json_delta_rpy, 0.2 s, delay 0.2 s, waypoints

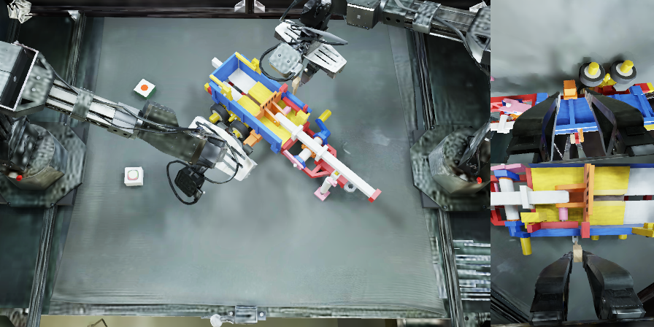R 152 -105 140, -21 17 -96, 67 75 -2, 10. L 22 15 92, 37 -32 -87, 67 74 2, 33. Camera -362 5 993, 35 0 -93, 1 -100 0

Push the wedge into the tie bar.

{"right": {"position": {"x": -2.7, "y": -1.3, "z": -4.0}, "rotation": {"roll": -0.7, "pitch": 0.2, "yaw": 0.2}, "grip": 0.00}, "left": {"position": {"x": -0.8, "y": 0.4, "z": 0.4}, "rotation": {"roll": -0.2, "pitch": 0.1, "yaw": 0.1}, "grip": 0.56}}
